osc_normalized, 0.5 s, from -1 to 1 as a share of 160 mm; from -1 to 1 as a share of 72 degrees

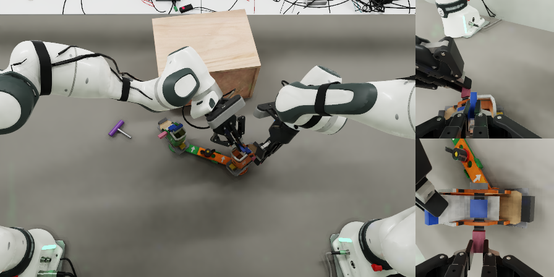R 259 -198 106, -39 41 -83, 44 -70 -56, 17. L 293 -131 140, -57 -52 -63, -62 78 -8, 9. Camera -60 -3 1028, 40 -3 -92, -3 -100 2

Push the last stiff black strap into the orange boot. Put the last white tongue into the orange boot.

[-0.001, -0.001, 0.000, 0.000, 0.000, 0.000, 0.99, -0.002, 0.000, 0.001, 0.000, 0.000, 0.000, 0.99]
